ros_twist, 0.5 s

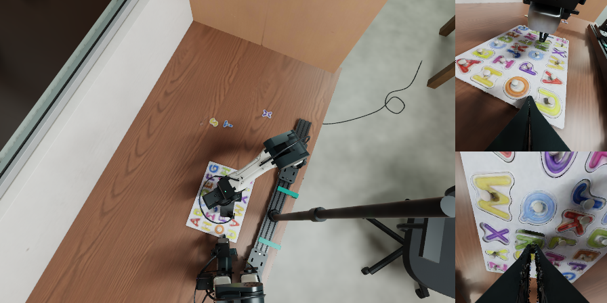R 205 -7 34, 0 -1 -100, 95 32 0, 8. L 155 165 19, 34 -81 -47, -88 -45 13, 0. Camera 166 119 1115, 11 -27 -96, -92 -39 0

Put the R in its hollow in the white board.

right_twist: {linear: {x: -0.001, y: -0.004, z: -0.019}, angular: {x: -0.04, y: 0.01, z: 0.00}}
right_gripper: {position: 0.000}
left_twist: {linear: {x: -0.001, y: 0.000, z: 0.000}, angular: {x: 0.01, y: 0.01, z: -0.01}}
left_gripper: {position: 0.000}
